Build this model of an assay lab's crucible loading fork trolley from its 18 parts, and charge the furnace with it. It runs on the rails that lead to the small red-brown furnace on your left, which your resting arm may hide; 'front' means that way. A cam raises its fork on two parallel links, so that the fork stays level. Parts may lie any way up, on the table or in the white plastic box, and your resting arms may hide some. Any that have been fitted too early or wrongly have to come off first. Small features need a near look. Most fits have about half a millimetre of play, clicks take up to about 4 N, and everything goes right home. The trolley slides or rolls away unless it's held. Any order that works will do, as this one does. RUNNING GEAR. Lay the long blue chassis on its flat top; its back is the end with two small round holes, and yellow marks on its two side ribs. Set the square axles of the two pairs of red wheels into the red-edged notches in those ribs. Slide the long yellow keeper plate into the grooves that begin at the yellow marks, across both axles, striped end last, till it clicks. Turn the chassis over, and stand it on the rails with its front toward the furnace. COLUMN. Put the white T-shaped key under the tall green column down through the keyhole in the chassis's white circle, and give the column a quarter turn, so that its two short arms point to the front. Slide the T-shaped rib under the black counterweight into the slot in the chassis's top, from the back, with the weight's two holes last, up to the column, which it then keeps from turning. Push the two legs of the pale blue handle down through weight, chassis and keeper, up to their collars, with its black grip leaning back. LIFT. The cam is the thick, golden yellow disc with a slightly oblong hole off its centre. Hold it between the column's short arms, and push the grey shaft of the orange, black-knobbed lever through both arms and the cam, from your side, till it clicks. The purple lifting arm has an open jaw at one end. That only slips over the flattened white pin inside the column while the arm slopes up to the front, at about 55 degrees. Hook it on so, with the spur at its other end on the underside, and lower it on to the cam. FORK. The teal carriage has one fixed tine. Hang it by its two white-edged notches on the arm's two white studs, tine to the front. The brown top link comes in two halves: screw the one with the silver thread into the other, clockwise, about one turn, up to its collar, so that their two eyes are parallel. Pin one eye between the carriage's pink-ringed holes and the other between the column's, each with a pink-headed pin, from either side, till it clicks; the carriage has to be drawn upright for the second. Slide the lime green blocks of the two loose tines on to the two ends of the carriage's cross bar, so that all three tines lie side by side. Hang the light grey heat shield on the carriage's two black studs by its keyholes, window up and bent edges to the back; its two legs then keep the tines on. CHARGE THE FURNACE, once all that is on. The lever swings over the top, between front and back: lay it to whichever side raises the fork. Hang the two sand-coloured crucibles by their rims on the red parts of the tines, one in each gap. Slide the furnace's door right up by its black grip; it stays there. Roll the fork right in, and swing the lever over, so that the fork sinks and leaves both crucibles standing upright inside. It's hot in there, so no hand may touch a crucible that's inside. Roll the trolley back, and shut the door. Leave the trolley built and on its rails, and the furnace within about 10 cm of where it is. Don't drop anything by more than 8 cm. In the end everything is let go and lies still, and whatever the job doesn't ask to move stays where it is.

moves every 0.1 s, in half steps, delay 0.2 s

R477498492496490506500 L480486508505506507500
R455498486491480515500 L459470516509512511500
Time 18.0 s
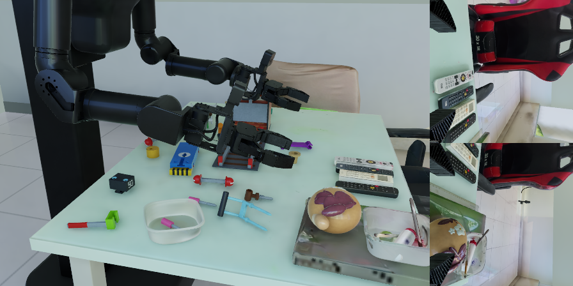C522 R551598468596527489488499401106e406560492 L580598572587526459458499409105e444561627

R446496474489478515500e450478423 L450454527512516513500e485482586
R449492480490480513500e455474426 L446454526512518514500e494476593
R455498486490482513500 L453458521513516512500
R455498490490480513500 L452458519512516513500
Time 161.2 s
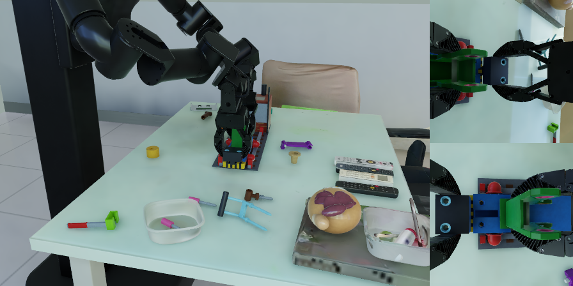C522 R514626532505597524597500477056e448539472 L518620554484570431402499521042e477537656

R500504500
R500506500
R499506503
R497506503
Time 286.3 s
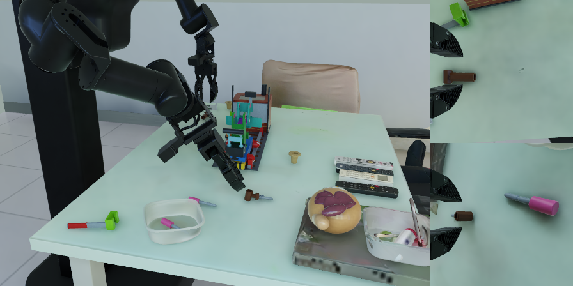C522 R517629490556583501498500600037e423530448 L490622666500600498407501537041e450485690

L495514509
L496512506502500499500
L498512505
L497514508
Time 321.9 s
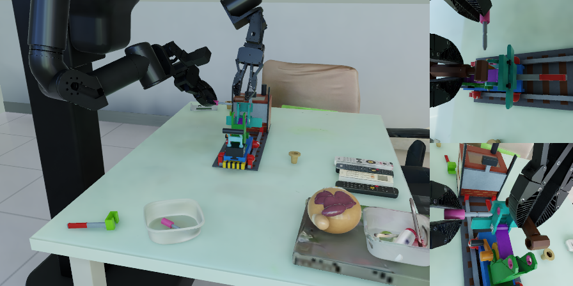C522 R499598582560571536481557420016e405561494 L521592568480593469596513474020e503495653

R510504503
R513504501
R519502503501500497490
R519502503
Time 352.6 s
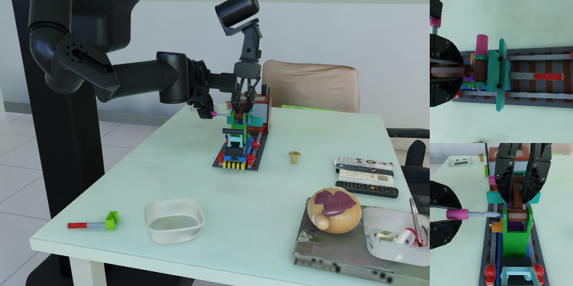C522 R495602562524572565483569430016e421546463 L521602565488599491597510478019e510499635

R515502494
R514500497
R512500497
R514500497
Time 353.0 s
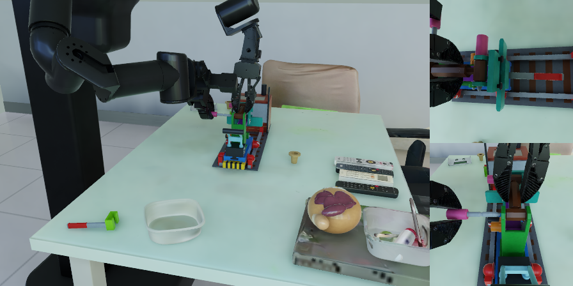C522 R496602562524572565483569430016e422546463 L521602565488599491597510478019e510499635

R512500497
R512498497
R514500498
R512500497
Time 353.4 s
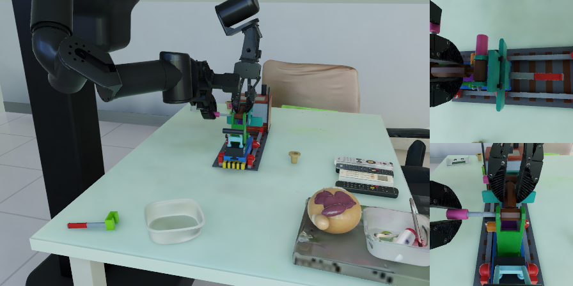C522 R498602561524572565483569430016e423545463 L521602565488599491597510478019e510499635

R514500497
R516500496
R514498497
R512498497
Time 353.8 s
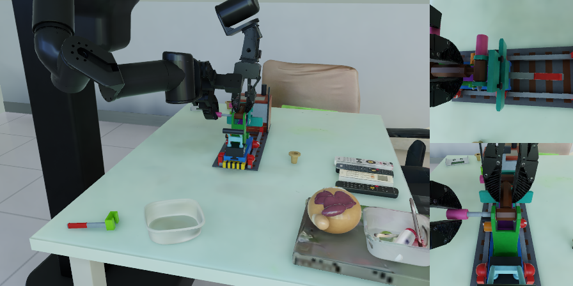C522 R500602561524572565483569430016e425545463 L521602565488599491597510478019e510499635

R516498498
R516500498
R516500496
R517498495
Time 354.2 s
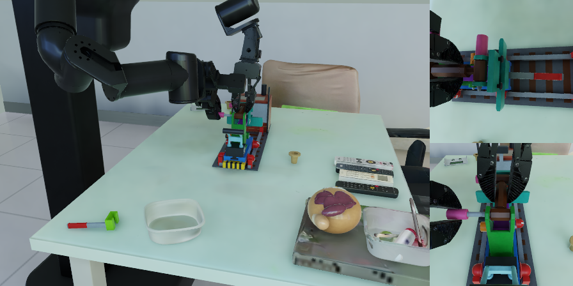C522 R502602560524572565483569430016e426545464 L521602565488599491597510478019e510499635

R516498496
R517498495
R520498496
R517498495
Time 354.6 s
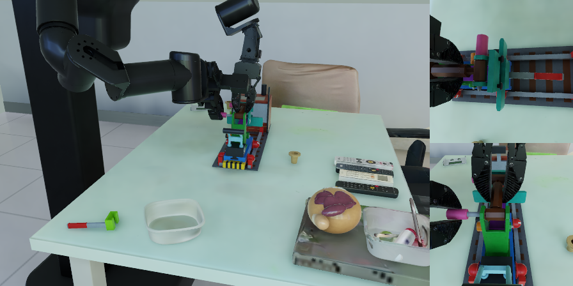C522 R504602560523572565483569430016e428545464 L521602565488599491597510478019e510499635

R514498497
R514498497
R514498497
R510498498
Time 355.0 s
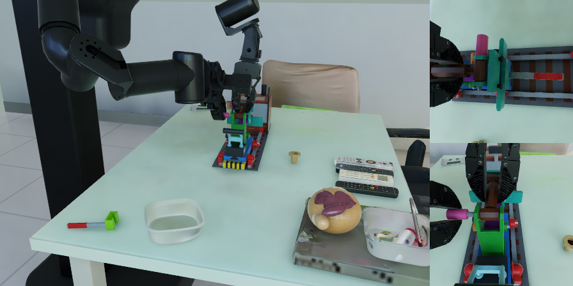C522 R506602560523572565483569430016e429545465 L521602565488599491597510478019e510499635

R506498500
R506498500
R506500500
R504498500
R504498499
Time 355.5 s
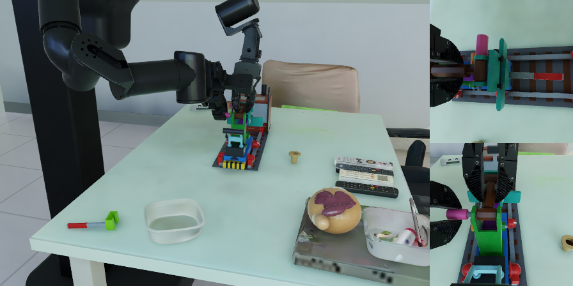C522 R507602559524572565483569430016e430544465 L521602565488599491597510478020e510499635

hold
R506498498 L494500502
R509498496 L492500501501500502490
R513498495 L488502503
R513498495 L486502503501500504490
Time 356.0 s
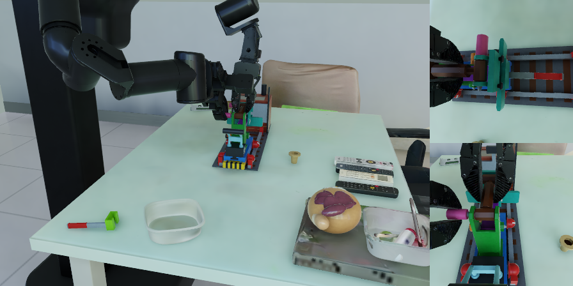C522 R508602559524572565483569430016e430544465 L521602565488599491597510477020e510499635

R513498495 L484502502502500506490
R515498494499502498490 L482502503501500508490
R514498492 L481502501500502506490
R512498493 L481502501
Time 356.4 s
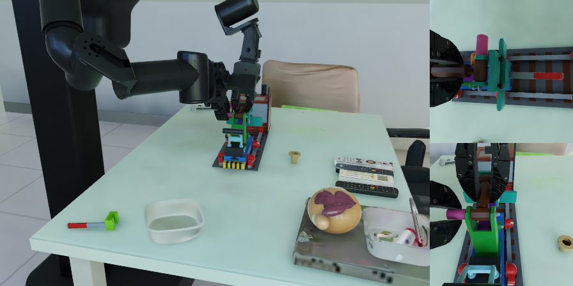C522 R508602559523572566483569430016e431544465 L521602565488599491597510478020e510499635

R512498493 L481502501
R512498493 L481502501500502506490
R512498493 L479502502500502506490
R512498493 L479502502
R512498493 L481502501
R512498493 L479502502
R509500494 L486502502501500504490
R505500496 L492502501501500502490
R501502497500500500490 L498502501500500500490
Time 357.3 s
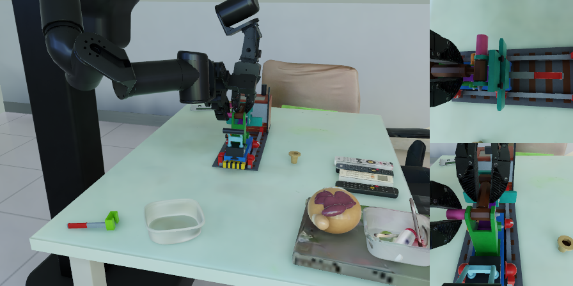C522 R509602559524572565484569430016e431544465 L521602565488599491597510478020e510499635

hold
R500502496
hold
L496502501
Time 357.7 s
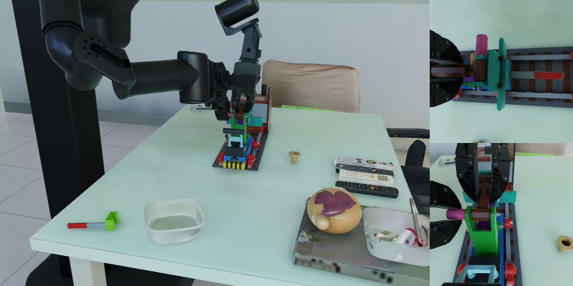C522 R509602559524572566484569430016e431544465 L521602565488599491597510478020e510499635

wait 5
R502500499498500501514 L499502503500500500514
R502500499498500501510 L499500503500500500514
R502500499500500500508 L499500503500500500512
R493502505 L507496495499500498505
R493504503 L507496495
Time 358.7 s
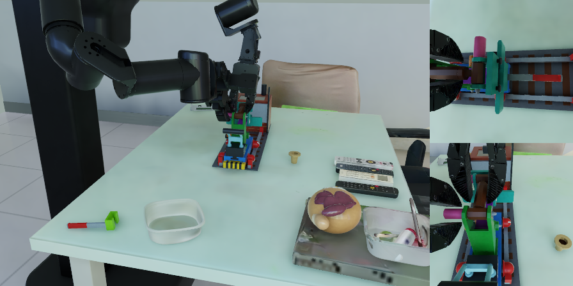C522 R510602558524572565484569430024e431544465 L520603566487599491597511478029e510499635

R494502502 L507496495
R496502501 L505496496
L503498497
hold
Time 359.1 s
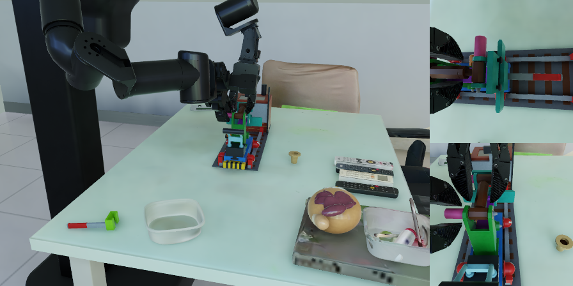C522 R509602558524572565484569430024e431544465 L520603566488599491597510478032e510499635

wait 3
R493480481 L503472503
R485462463 L507444506
R476476445494500500500 L503444503501492504500
R463498441489498500500 L496462501503482507500
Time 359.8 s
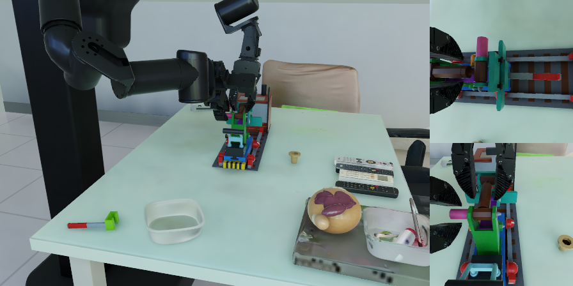C522 R507600556523572566483570430024e430543463 L521599566488599491597510478032e510498635

R459506446488498503500 L493474499504480509500
R459510446488498503500 L491484495504480509500
R456512444488498503500 L489492494506478509500
R456516444488498503500 L488496496506478510500e505500481
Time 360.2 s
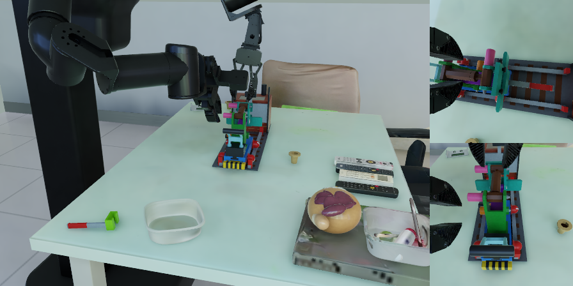C522 R500599545521576561483565425024e424539455 L520591567484598492598515490032e511495635

R457516446488496503500 L487498494504478511500e505494481
R456516444488496503500 L495498498506478509500
R458516444487498501500 L491498499506478509500
R456516444487498501500 L487498494504478511500
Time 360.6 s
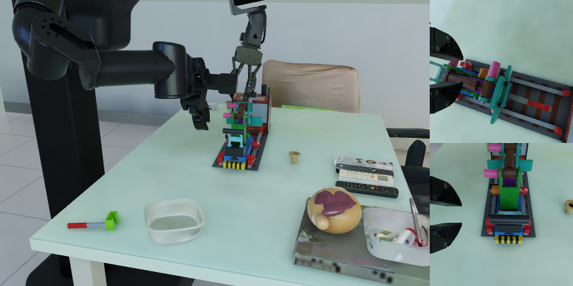C522 R490603533518582554484557419024e416533449 L518590566478597494597523508032e511496631

R455516447488498503500 L487500494504478511500e504490483
R457516446488498503500 L487500494504478511500e506480483
R457516446488496503500 L496498501507478508500
R454516445488496503500 L492500501507476508500
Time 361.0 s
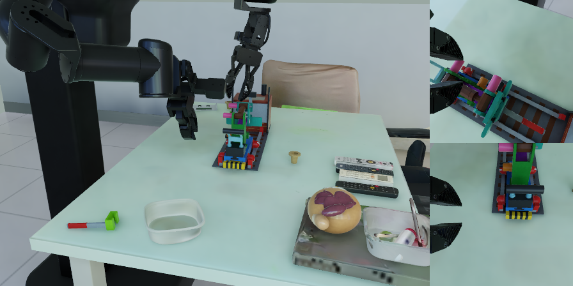C522 R481607522516587547484549415024e410527444 L515590564471595493592530524032e512497628

R457516446488498503500 L488500498506478510500
R455516447488498503500e469474487 L488500498504478511500e504476490
R455516447488498503500 L488500498506478510500e504468490
R455516447489498504500 L499500507509478507500
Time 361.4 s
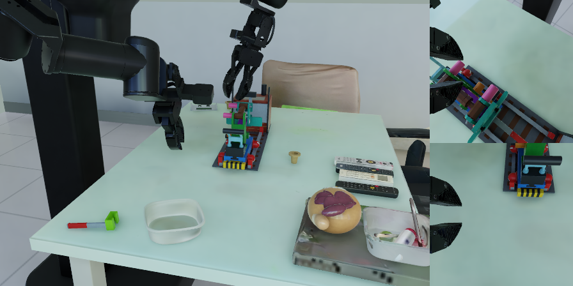C522 R472611511513591540485542410024e404521440 L512589563465593490584536540032e512496626

R457516446488496503500 L494500502507478508500
R456516444488496503500 L492502501506476509500
R455516447488498503500 L490502502506478509500
R457518446488498503500 L491502504508478510500e503478497
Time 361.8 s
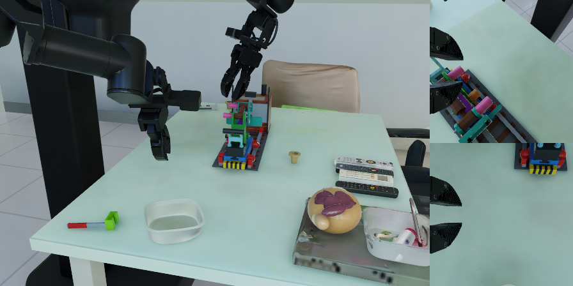C522 R463614500510594533486534407024e399515437 L510588563461591489574538555032e513492624

R453518448489496504500 L493500503508476510500e502476495
R455516447488498503500 L493500505507478508500
R455516447488498503500 L493502505507478508500
R450516447487496505500 L493502503506476510500
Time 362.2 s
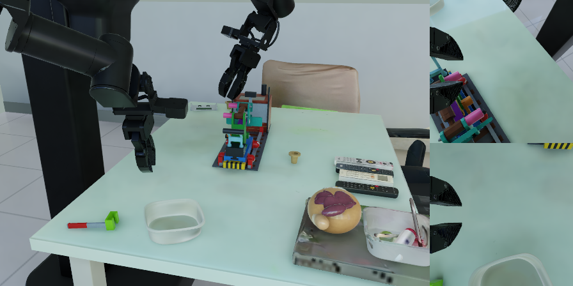C522 R454618489508597525487526404024e395507435 L508588562457589487562540567032e513490624

R453516448488498503500 L493502503506478510500
R456516449488498503500 L491502506507478508500
R450518447489496504500 L490500502507476508500
R456518449489498504500 L489500504506478510500
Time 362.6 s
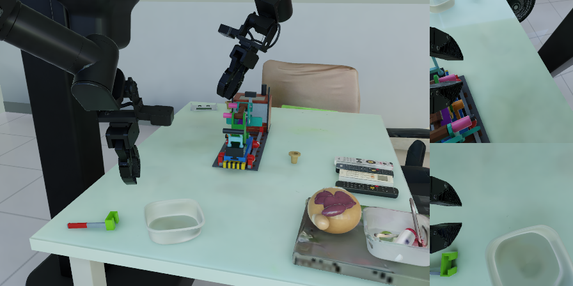C522 R446621479506598517489518402024e393501434 L506587562453587484549541577032e513489626

R453518443486498503500 L486502503506476510500
R453518443488498503500 L488502503509472511500
R461512457491498504500 L489500504506480510500
R467512461491498504500 L486500503506478510500
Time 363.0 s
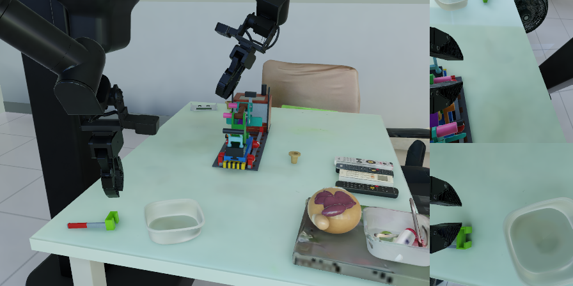C522 R436625467503600508491509401024e392496434 L503587561450584478529540587032e512488629

R468512459490498502500 L483498500507470512500
R466512458490500502500 L482500503510466515500
R467512461493500503500 L481500501510466515500
R480508478 L481500501510468513500
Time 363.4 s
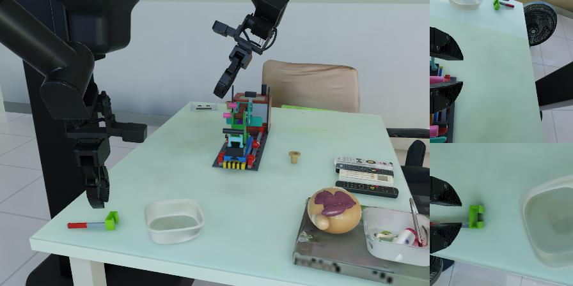C522 R429628459501600502492502400024e391493433 L501586560448581472507537593032e511487634

R494502490 L479498502509468516500
L479498502509466516500
L479498502510466515500
L478496500509468516500
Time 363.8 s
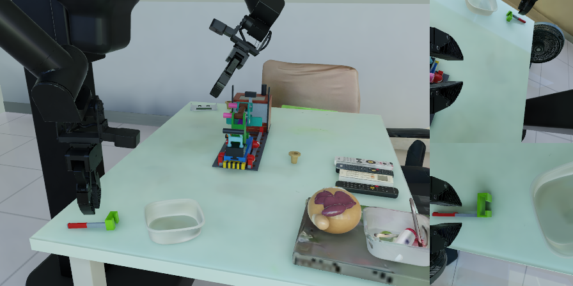C522 R426629457500600500492500400024e391492433 L498586559447577465484532594032e510486639

L480498499508468514500e482504542
L480498499508466514500e480504542
L477494496509466516500
L479496496509468516500
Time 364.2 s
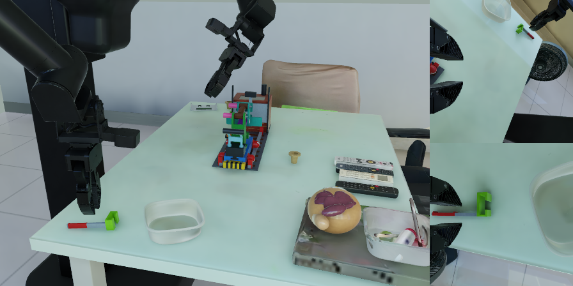C522 R427629456500600500492500400024e391492433 L494585558449574456456521587032e507485647

L480496497508468514500
L480498499508470514500
L480496499508472514500
L487498501505482507500
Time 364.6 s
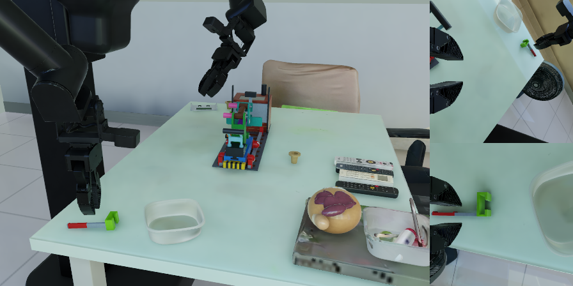C522 R427629456500600500492500400024e391492433 L491584557453572449435511575032e504484652

L489498500502486506500e489506520
L489500500504482509500e489508520
L488498496504478511500
L486496497506478509500
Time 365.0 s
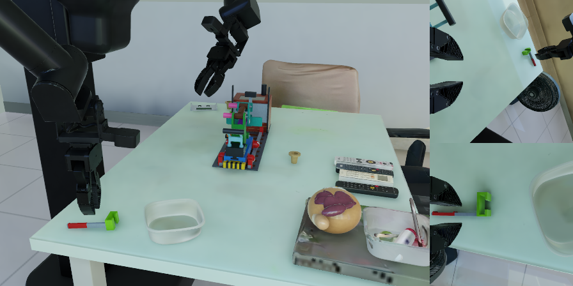C522 R427629456500600500492500400024e391492433 L489584557456571445425504566032e502484656

L491498499504488505500
L494500502
hold
hold
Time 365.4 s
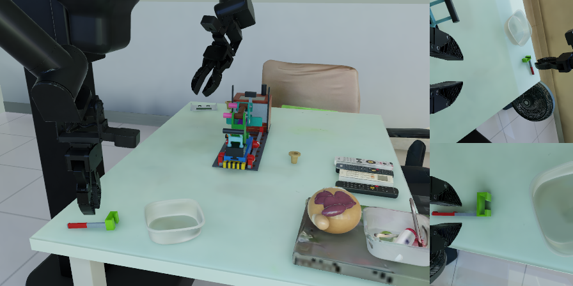C522 R427629456500600500492500400024e391492433 L487583556458571443419500559032e501484658

R500518500
R499532498499502498500
R496534500
R496528500
R498524501
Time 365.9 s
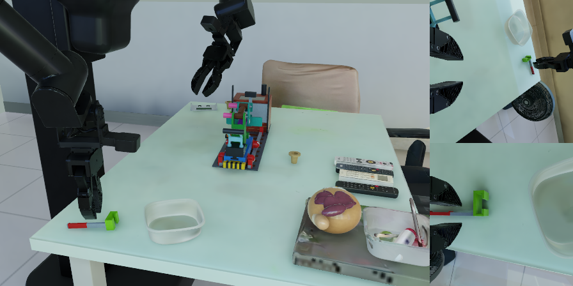C522 R427632456501600500492500400024e390495434 L487583556458571443419499559032e501484658

R496520501
R496518501
R496514500
R497514499
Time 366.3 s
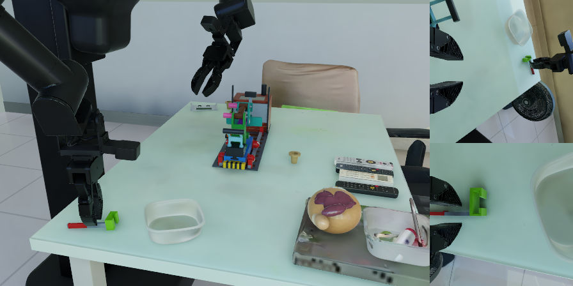C522 R427637456501600500491500400024e390499434 L487584556458571443419499559032e501484658

R497514499
R498516501
R498510501
R498504501501502502475
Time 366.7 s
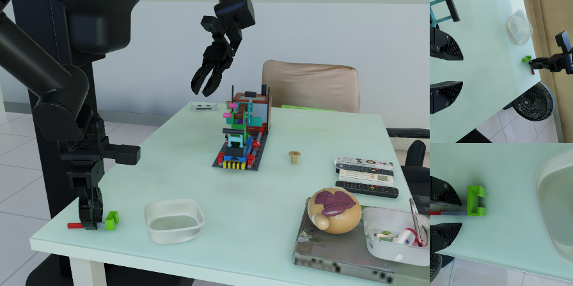C522 R427640456501600500491500400024e390502435 L487584556458571443419499559032e501484658

R498502501500502500475
R500502500500500500483
R500502500500500500495
R500502500500500500494
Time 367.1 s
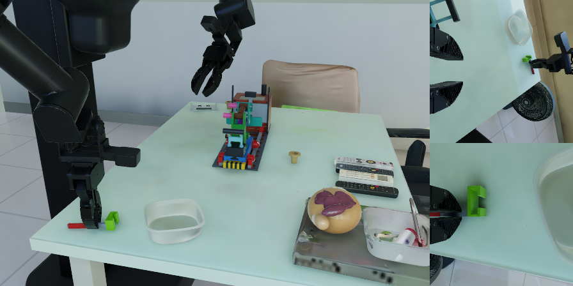C522 R427640456501600500491500400006e390502435 L487584556458571443419499559032e501484658

R500502500500500500494
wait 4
R501472502
R502444506
R514444524506504498494
R527458550511506496494
R532466558513508495494
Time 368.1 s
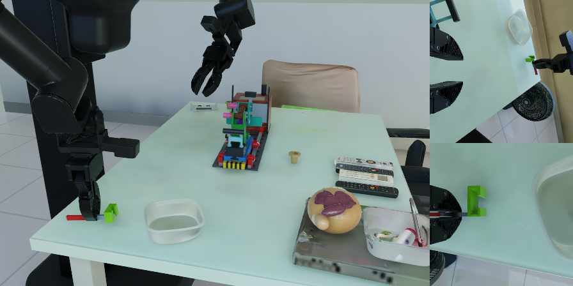C522 R427633458501600501490501401006e390497434 L487584556458571443419499559032e501484658

R534468557514508497494
R534472557514508497494
R535472559513508495494
R522484539507504497494
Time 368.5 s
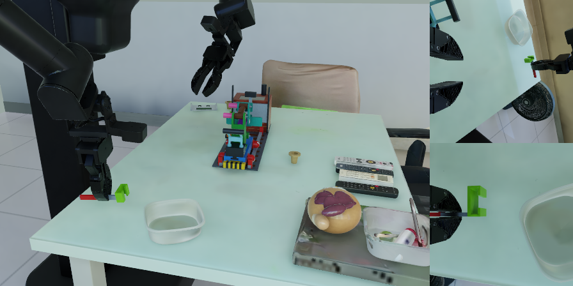C522 R433626471504599512483513402006e391494433 L487584556458571443419499559032e501484658

R522484539507504497494
R527478552511508496494
R534474564515508494494
R520484539509504496494
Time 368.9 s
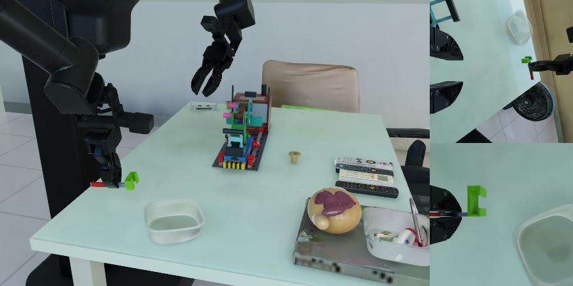C522 R438622481507598519479520404006e391495434 L487584556458571443419499559032e501484658

R522484539507504497494
R528478553512508497494
R535474566515508494494
R521484537509504496494
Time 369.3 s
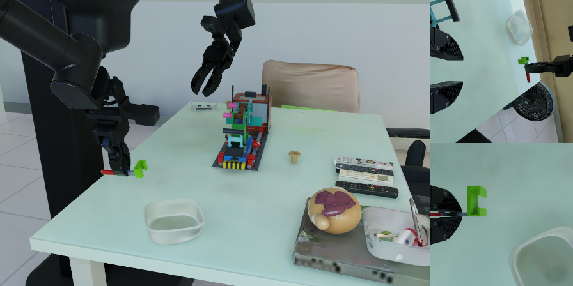C522 R442618491509596527475528407006e391497434 L487584556458571443419499559032e501484658

R520484539509504496494
R528478553512508497494
R533472566514510497494
R524482538507504497494
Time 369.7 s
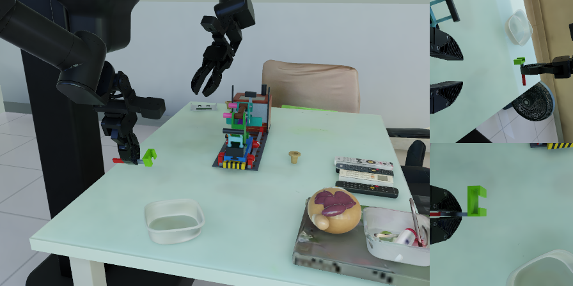C522 R446614500513593533471536411006e392499434 L487584556458571443419499559032e501484658

R522484539509504496494
R527478552511508496494
R531472567516508496494
R517484543510504498494
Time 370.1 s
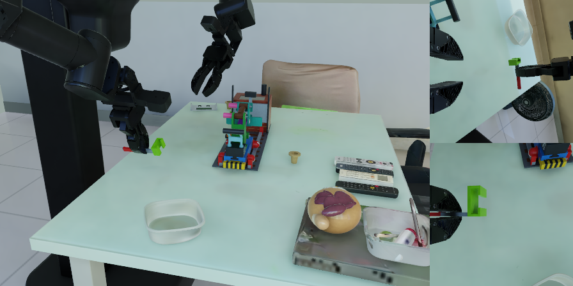C522 R452610510517590539468543415006e392503435 L487584556458571443419499559032e501484658

R522484539507506497494
R527478552511508496494
R530472568516508496494
R518484540510504498494
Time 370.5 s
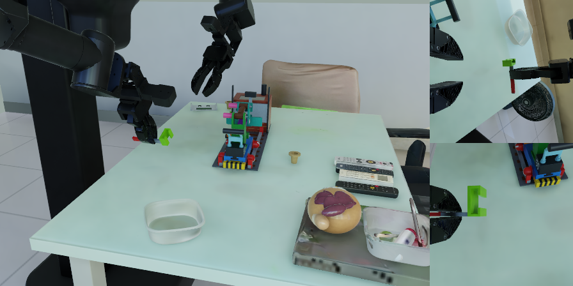C522 R456607518520587544465549420006e392508436 L487584556458571443419499559032e501484658

R518482540510504498494
R527478552512508497494
R533472565516510496494e496552523
R516484541509504496494e494534517
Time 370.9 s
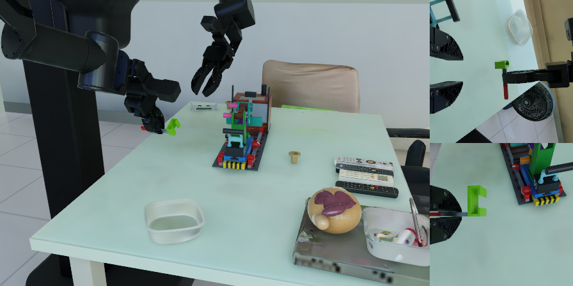C522 R460603528524583550463556426006e393514438 L487584556458571443419499559032e501484658

R516484539507504497494
R524480549510508498494
R525476557514508497494
R516482545512506497494
